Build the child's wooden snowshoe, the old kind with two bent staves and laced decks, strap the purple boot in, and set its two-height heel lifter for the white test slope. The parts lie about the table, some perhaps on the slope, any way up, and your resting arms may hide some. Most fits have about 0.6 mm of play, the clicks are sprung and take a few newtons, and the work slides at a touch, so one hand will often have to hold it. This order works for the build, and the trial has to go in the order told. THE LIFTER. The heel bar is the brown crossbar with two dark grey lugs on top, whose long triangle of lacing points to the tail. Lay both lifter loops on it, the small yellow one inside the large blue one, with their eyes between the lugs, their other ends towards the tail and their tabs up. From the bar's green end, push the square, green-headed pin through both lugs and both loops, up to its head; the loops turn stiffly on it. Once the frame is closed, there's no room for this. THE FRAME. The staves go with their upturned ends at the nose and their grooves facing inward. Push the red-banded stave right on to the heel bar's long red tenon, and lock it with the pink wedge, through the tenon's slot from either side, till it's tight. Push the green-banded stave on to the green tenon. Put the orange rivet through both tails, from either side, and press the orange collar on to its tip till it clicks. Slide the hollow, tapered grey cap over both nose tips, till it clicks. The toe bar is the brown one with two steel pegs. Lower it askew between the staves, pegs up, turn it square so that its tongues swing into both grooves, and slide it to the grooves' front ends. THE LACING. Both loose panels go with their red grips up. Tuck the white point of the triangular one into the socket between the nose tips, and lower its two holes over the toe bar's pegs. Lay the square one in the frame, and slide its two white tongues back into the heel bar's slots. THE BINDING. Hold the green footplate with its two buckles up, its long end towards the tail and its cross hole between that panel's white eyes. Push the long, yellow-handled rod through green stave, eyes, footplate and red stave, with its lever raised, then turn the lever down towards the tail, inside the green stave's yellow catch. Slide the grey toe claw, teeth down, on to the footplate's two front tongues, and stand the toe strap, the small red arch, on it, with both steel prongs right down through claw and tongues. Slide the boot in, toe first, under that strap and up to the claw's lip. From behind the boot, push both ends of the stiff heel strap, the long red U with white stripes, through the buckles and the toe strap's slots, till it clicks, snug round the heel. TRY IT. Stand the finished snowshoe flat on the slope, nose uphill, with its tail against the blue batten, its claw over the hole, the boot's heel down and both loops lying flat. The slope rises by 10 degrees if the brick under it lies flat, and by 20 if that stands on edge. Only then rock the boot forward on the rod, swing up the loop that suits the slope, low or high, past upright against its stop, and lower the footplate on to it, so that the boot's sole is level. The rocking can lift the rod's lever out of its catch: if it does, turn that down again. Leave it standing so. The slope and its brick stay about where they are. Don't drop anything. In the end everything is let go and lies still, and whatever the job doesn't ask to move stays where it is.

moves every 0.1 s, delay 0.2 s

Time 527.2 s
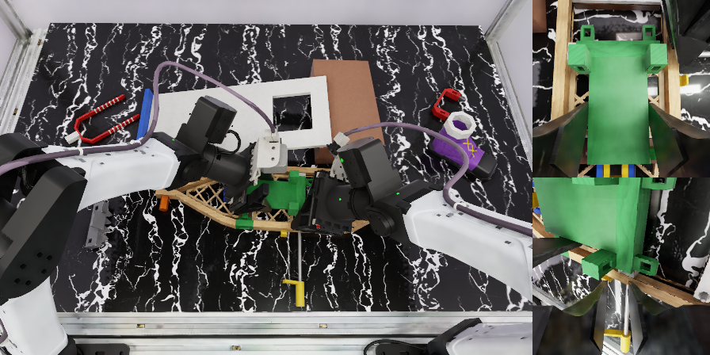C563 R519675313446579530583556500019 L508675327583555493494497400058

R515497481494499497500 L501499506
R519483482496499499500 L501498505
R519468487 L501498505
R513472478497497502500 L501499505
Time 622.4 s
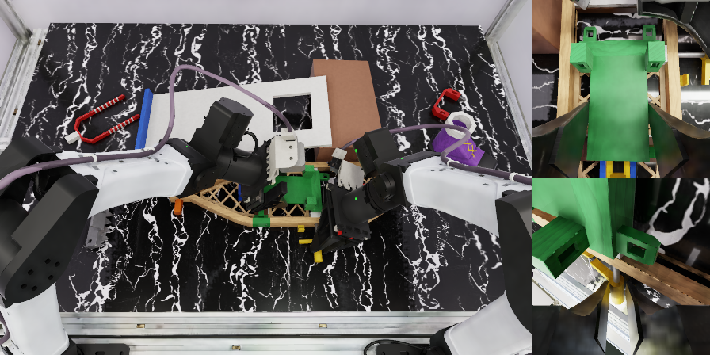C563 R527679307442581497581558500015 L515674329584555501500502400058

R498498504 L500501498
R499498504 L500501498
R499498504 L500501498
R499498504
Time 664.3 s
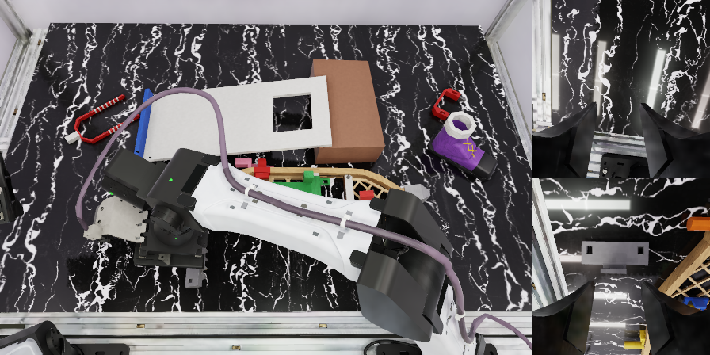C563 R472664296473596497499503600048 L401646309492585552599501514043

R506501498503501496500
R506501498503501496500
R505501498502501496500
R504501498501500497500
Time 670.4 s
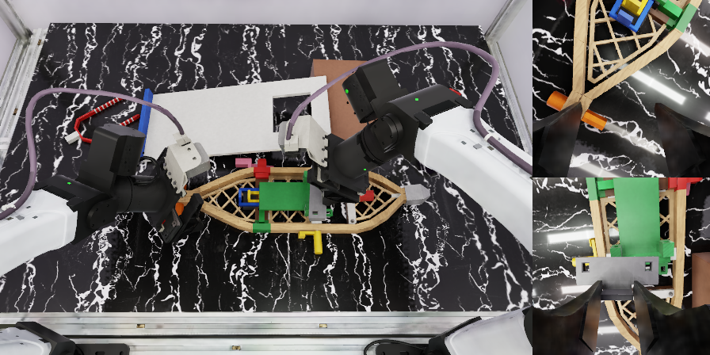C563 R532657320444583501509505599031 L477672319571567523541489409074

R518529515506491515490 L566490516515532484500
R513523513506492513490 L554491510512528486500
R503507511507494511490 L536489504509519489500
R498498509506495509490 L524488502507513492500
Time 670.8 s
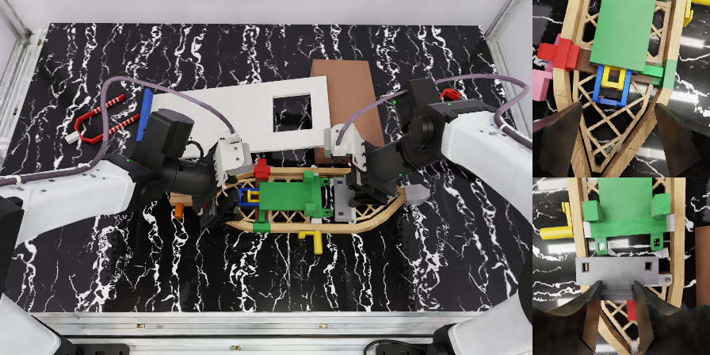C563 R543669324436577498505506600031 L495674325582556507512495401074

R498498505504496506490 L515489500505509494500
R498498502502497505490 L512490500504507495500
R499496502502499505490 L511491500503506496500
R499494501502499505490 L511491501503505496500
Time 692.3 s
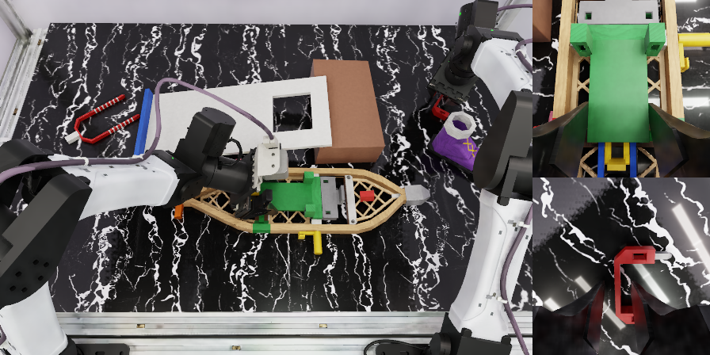C563 R604680391527587542581502442016 L510675326587550499499501400058

R499502497498499500495
R499503497498499500495
R499502497499500500495
R499502497
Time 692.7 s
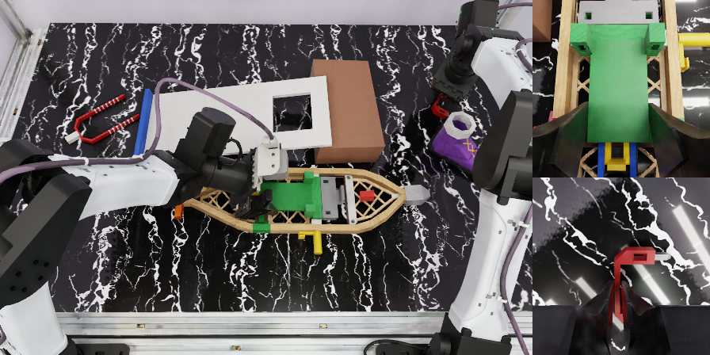C563 R604679392527586543581503442006 L510675326587550499499501400058

R499502497
R499502497
R499502497
R499502497
R499502497
R499502497
R499502497
R500502497
R500502497
R499489496
R498477495
R496459487500500500495
R495441479502501500495
R511425478512505500495
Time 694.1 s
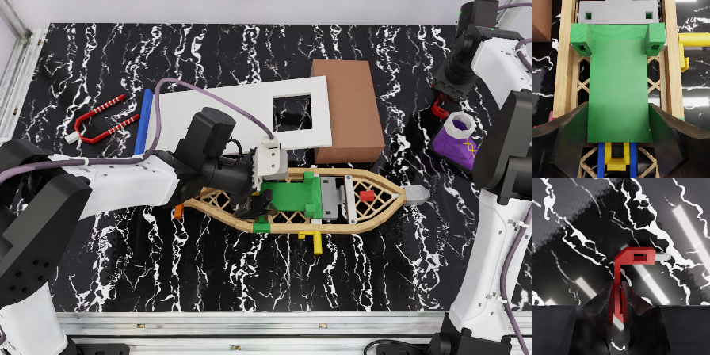C563 R604679391527587541581502442006 L510675326587550499499501400058

R528414481522509499495
R543413486530513499495
R556415493535516500495
R558420496537516500495
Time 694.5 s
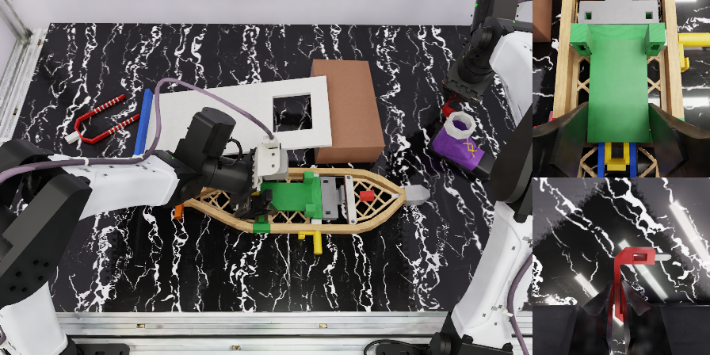C563 R607662380530584545578505438006 L510675326587550499499501400058

R552422497537514500495
R536429486530514502495
R523432474523514503495
R504445458511515506495
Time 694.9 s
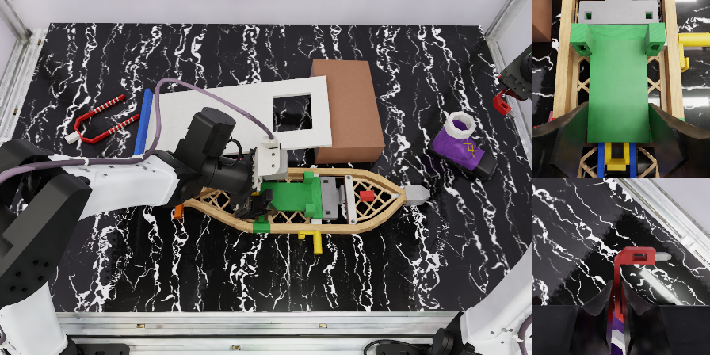C563 R625647373540571558566522428006 L510675326587550499499501400058

R490458445501515507495
R481473433491516509495
R478486423485518509495
R477493418481518508495
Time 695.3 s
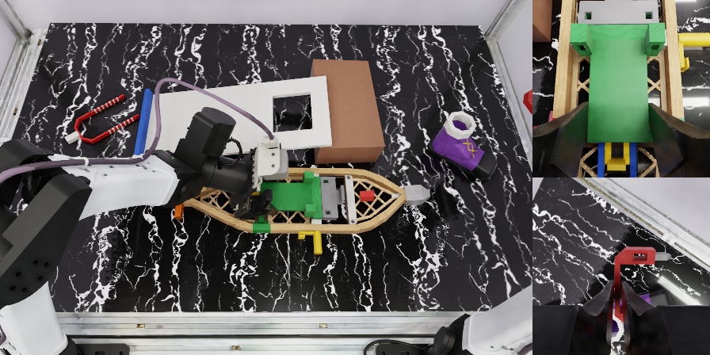C563 R625633359545570556554529421006 L510675326587550499499501400058

R477495415479518506495
R476494414478518504495
R475493414478518502495
R474494413478517501495
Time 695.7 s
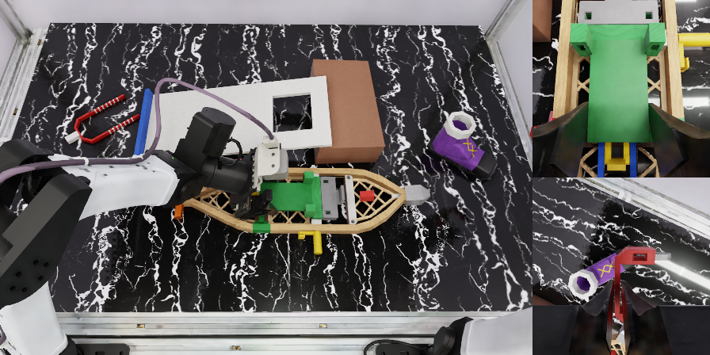C563 R621631339547580537540518410006 L510675326587550499499501400058

R475495412477517499495
R478505417479519498495
R479514423482521498495
R484536442489525498495
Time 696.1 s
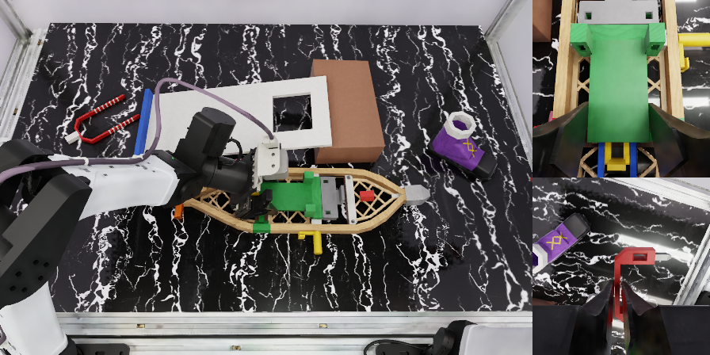C563 R613629317549586514527500404006 L510675326587550499499501400058

R488551460497529498495
R492563478504531498495
R495567492509533497495
R498564503514533495495
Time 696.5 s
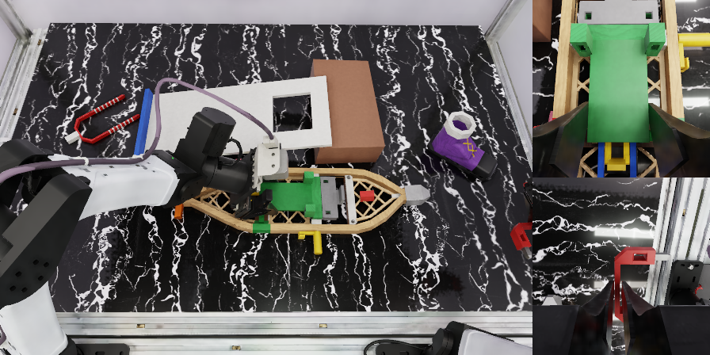C563 R605645296548587488502485401006 L510675326587550499499501400058

R499561508516532494495
R500551511514525495495
R501542512511519496495
R502531513509512497495
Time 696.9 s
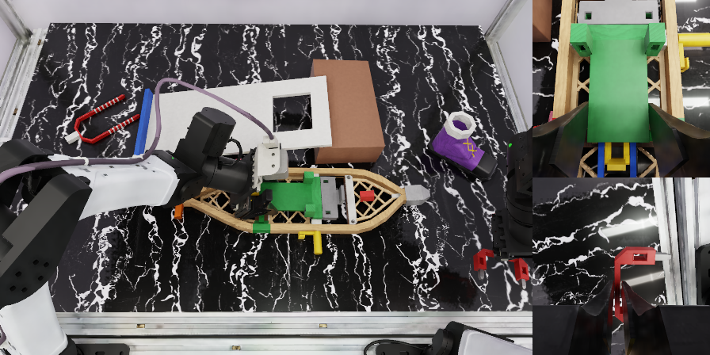C563 R604666293546587480473492404006 L510675326587550499499501400058

R502526512507507497495
R501521509505504498495
R500517507503502499495
R500512506
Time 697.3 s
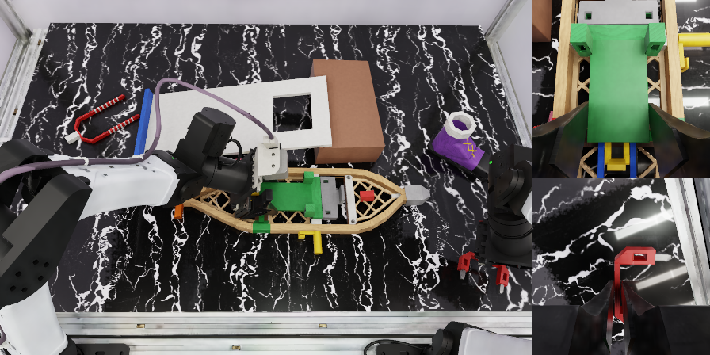C563 R604674294546587481465498406006 L510675326587550499499501400058

R500510504
R499507502
R499504501
R499502500
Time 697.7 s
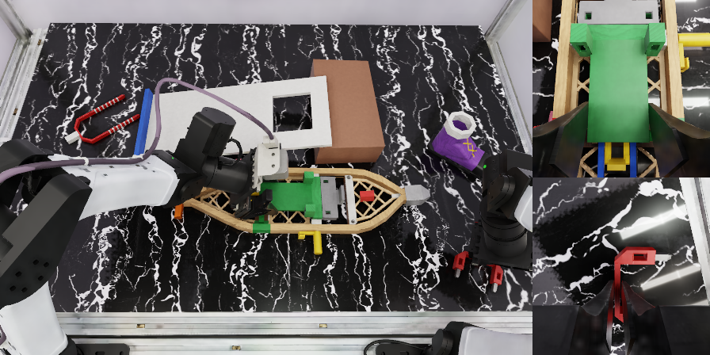C563 R605678296547587483464501407006 L510675326587550499499501400058

hold
R498501499
R498501498
R498501498
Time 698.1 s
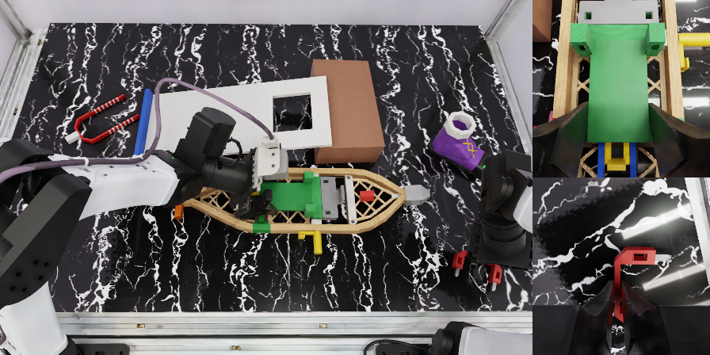C563 R605679296547587484464502407006 L510675326587550499499501400058

R498500498
R499499499
R499499499
hold
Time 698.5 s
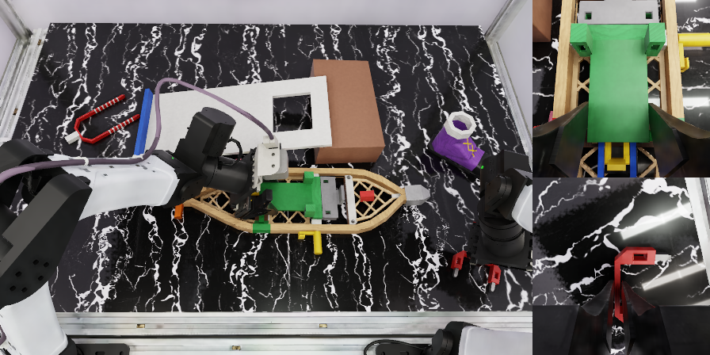C563 R604679296547587483464501407006 L510675326587550499499501400058

hold
hold
R501498501
R501498502
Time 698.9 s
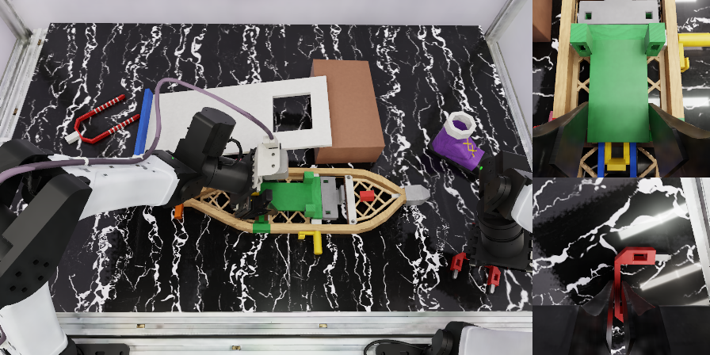C563 R604679295546587482463500407006 L510675326587550499499501400058

R501498502
R501498502
R501498503
R501498502
R501498502
R501499502
R501499502
R501499502
R501499502
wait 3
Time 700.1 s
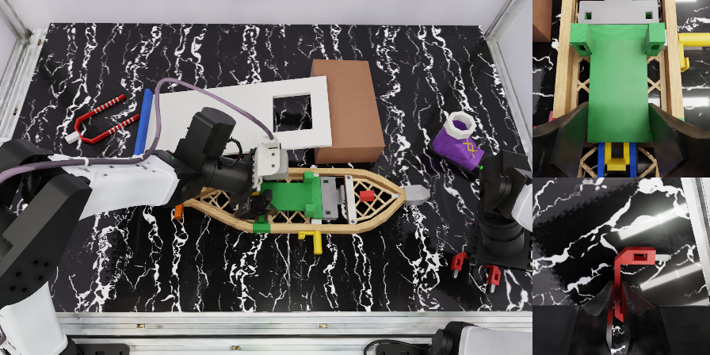C563 R604679296546587482463500407006 L510675326587550499499501400058

hold
R500500500500500500540
R500500500500500500540
R500500500500500500540
R500500501501500500540
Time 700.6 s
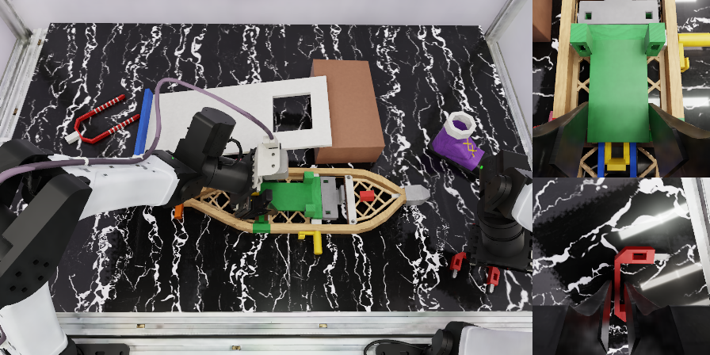C563 R604679296546587482463500407043 L510675326587550499499501400058

R500500500500500500539
R500500501500500500525
hold
hold
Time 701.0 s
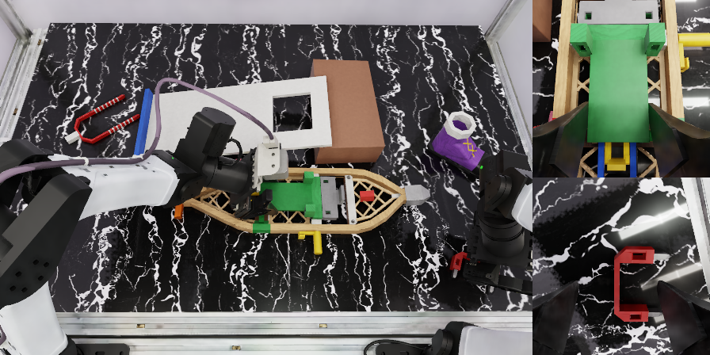C563 R604679296546587482463500407085 L510675326587550499499501400058

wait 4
R495491501
R489482503
R484472504496496503500
R481466502492492506500
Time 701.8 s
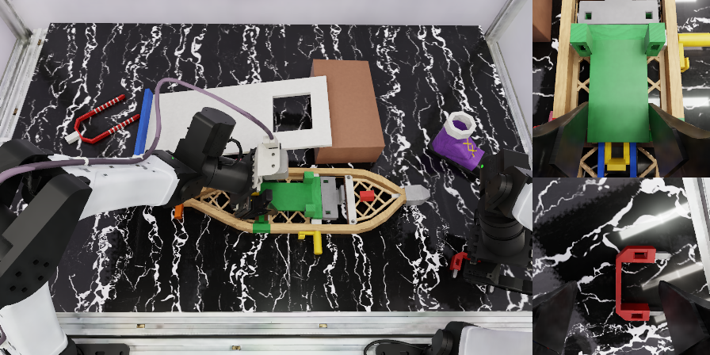C563 R604677297547587482464501407085 L510675326587550499499501400058

R486475494484483514500
R489487486477475520500
R492500480472467525500
R494505478471462528500
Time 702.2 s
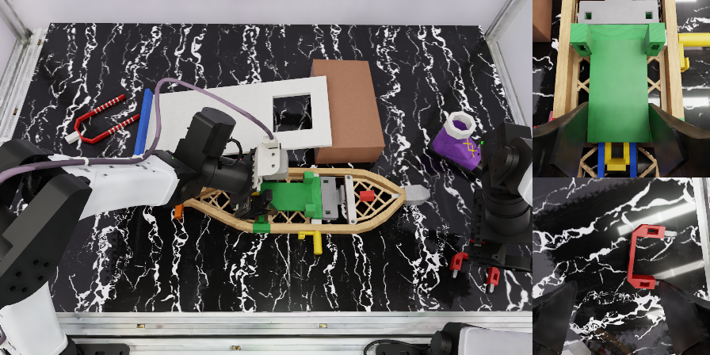C563 R601668302543589484476494403085 L510675326587550499499501400058

R494503481474459531500
R495501485478458533500
R495500486482457535500
R495500486484456536500
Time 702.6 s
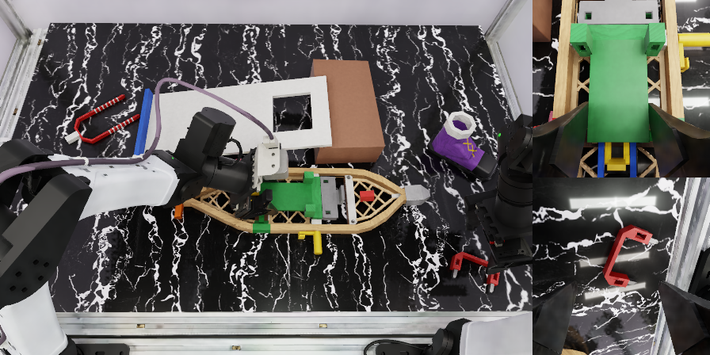C563 R601669298528592473513468406085 L510675326587550499499501400058

R494500485488456537500
R494500487491455537500
R495502487494456538500
R495502488496457538500
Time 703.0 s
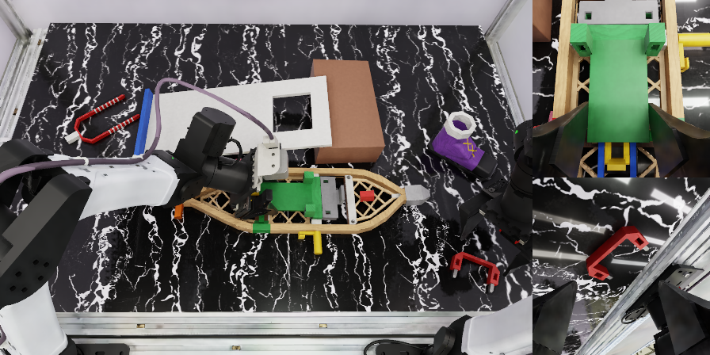C563 R601670296510594469557469424085 L510675326587550499499501400058

R495506489498462535500
R495509491499467531500
R494514492499477523500
R494517494500486516500
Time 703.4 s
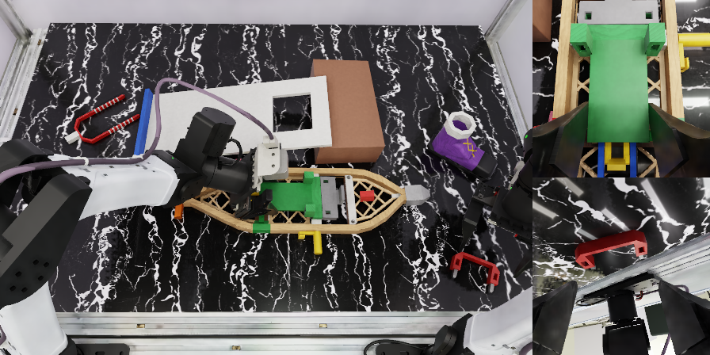C563 R602671294493594466587489452085 L510675326587550499499501400058

R494513496500493510500
R495509497501497507500
R494507495499499505500
R493506493499500505500
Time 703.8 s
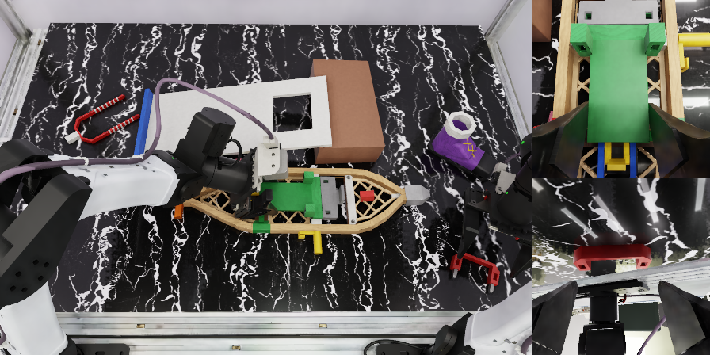C563 R602674294489593466593498463085 L510675326587550499499501400058

R493505493498500505500
R493505492498500505500
R493504492498500504500
R494503493498501503500
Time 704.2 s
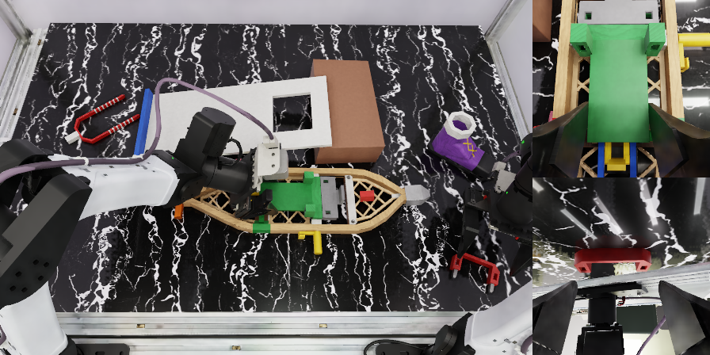C563 R602675295488593466593499464085 L510675326587550499499501400058

R496502496
hold
hold
hold
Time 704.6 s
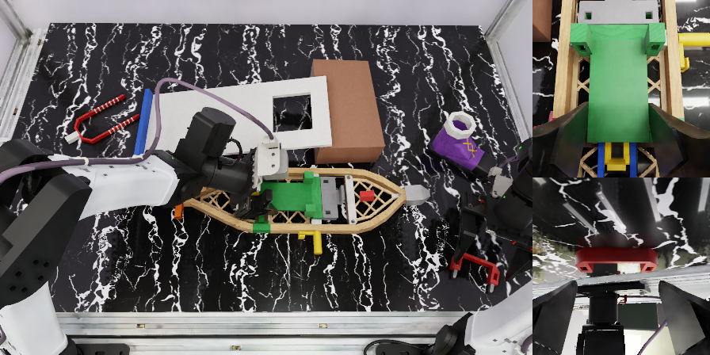C563 R600676293485593465593501464085 L510675326587550499499501400058

hold
R501504500
R501507500500502500500
R501511500500503500500
R501511500500504500500
R500509502501503499500
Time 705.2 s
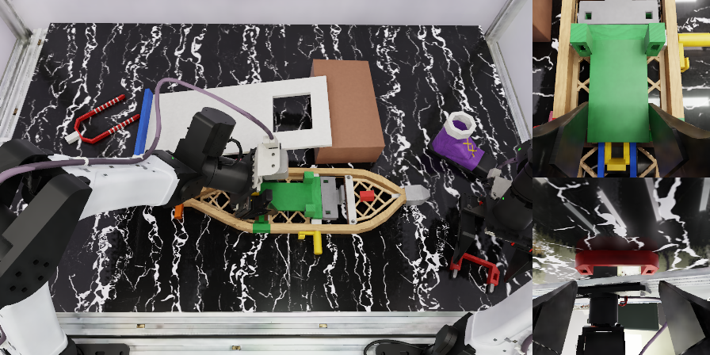C563 R600677292484592465593502463085 L510675326587550499499501400058

R500508503
R500508503
R500509503
R500510502
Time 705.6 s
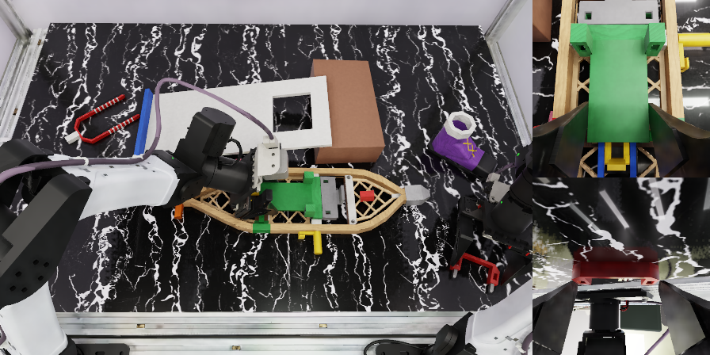C563 R600680292483592465592502461085 L510675326587550499499501400058

R500507502
R500504502
R500501502
hold
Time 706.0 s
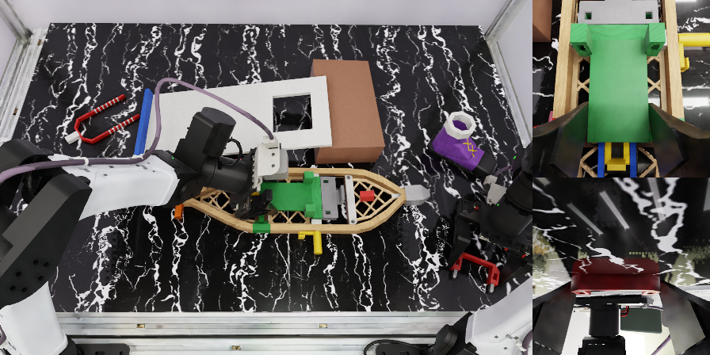C563 R600682292483592465592502461085 L510675326587550499499501400058

hold
hold
hold
R500499500500500500484
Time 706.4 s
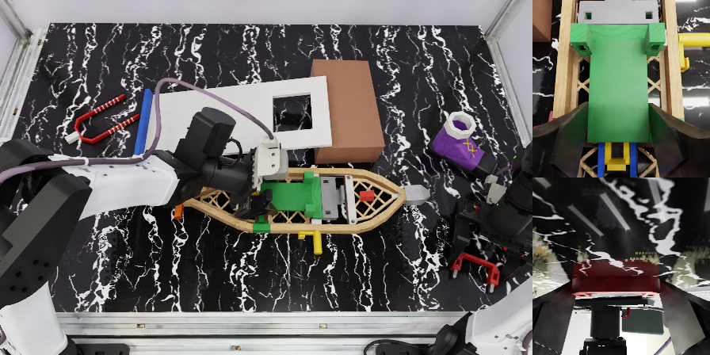C563 R600682293484593466592501460085 L510675326587550499499501400058

R500499500500500500484
R500499500500500500487
R500499500500500500488
R500499500500500500488
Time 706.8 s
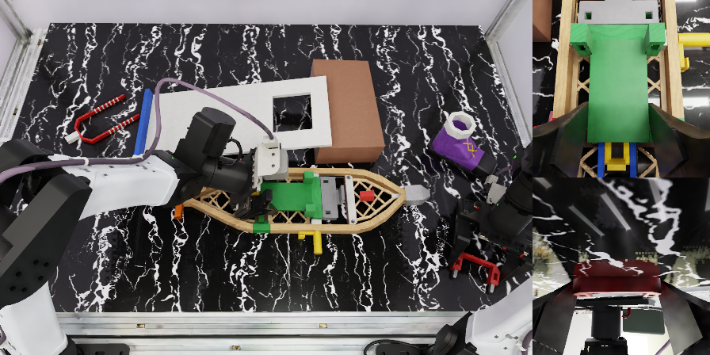C563 R600682293484593466592501460082 L510675326587550499499501400058

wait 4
R500488500
R499476500
R487461507506492506490
R477448515514486511490
R465441525523477517490
R454439528527470522490
R448446527528466525490
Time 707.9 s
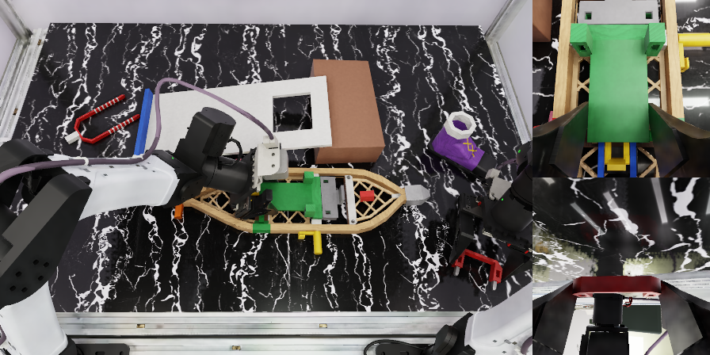C563 R596672295480594472594510467082 L510675326587550499499501400058

R446453526529464527490
R446465527530464527490
R446472528532464527490
R446480531534464526490
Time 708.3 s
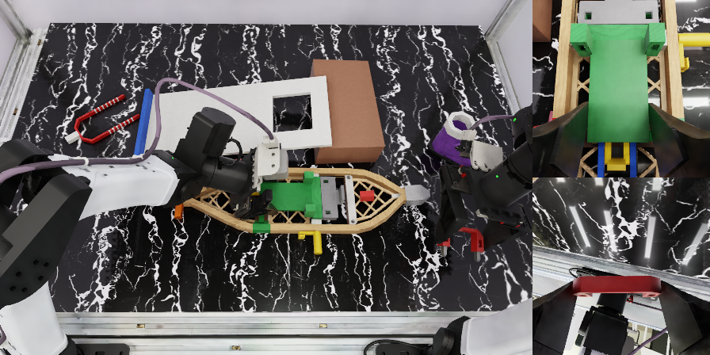C563 R581659302466593488594535503082 L510675326587550499499501400058

R446484533536464526490
R447488536539464526490
R446491536540465527490
R446493535541465527490
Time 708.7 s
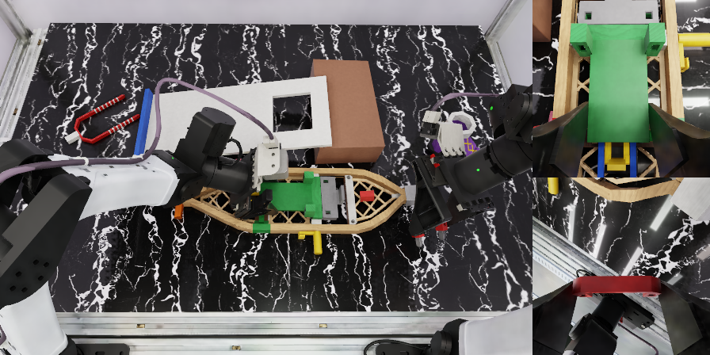C563 R567655308447585497576549543082 L510675326587550499499501400058

R445492534542466527490
R444491535544467528490
R444490536544467529490
R444489535544468529490
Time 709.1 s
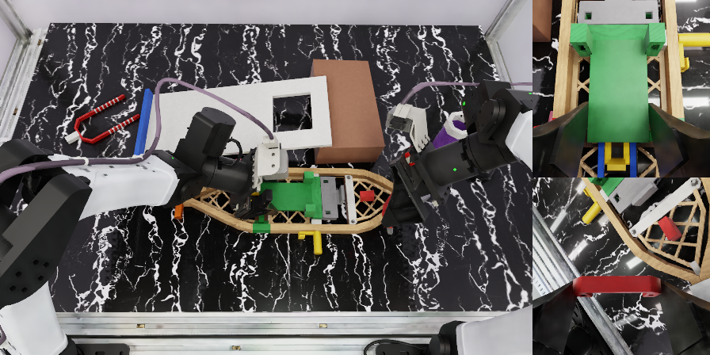C563 R553656315430571502547544577082 L510675326587550499499501400058

R444490535544469530490
R452503530538474527490
R459513525533478524490
R472521519524486518490
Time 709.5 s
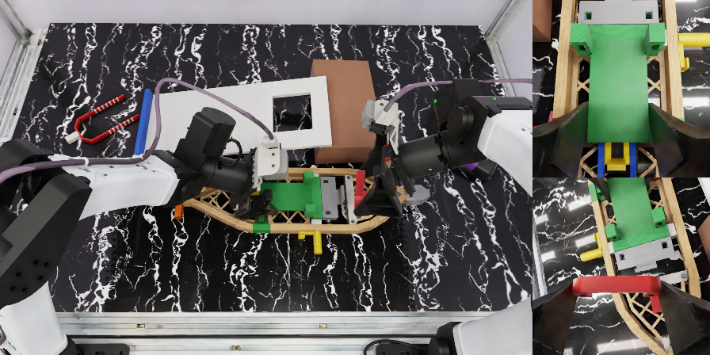C563 R539656322415553501514521597082 L510675326587550499499501400058

R481523515518491514490
R487512512514495510490
R489501511512496508490
R490493510510497507490
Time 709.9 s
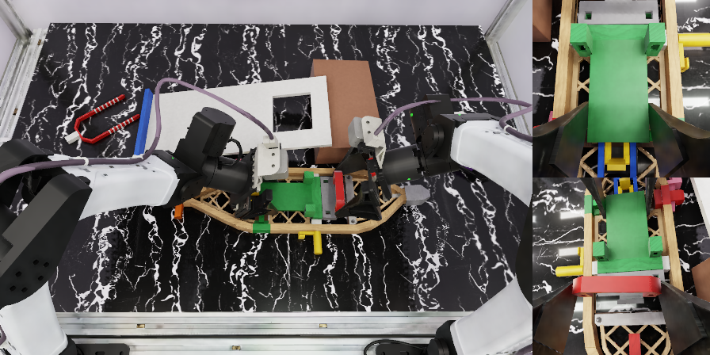C563 R534666324410545498503510599082 L510675326587550499499501400058

R491492508508497507490
R491492505507497507490
R491492504506497507490
R492493503505497506490
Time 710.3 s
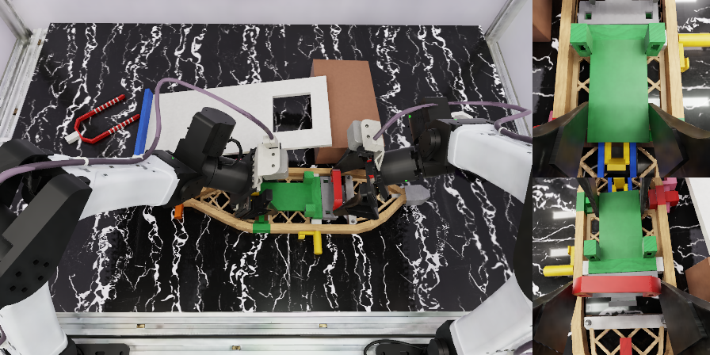C563 R534666326410543500503505600082 L510675326587550499499501400058

R494496501503498504490
R497498500
hold
hold
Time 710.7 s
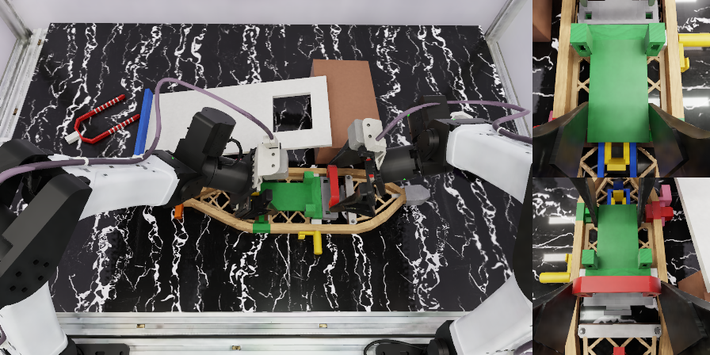C563 R532664326408539500500500600082 L510675326587550499499501400058

R501502499
R501502499
R501502499
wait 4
R501503500499500502490
R501505500500500504490 L499500500
R501504500500500504490
R500501500501500503490
